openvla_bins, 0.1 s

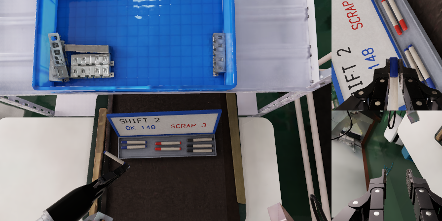R 97 308 426, -93 20 29, 24 -24 94, 23. L -133 187 674, 65 -40 64, -33 61 72, 10. Camera 871, -5 -22 -97

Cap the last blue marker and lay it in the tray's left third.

128 128 128 128 128 128 64 126 125 132 135 119 139 0
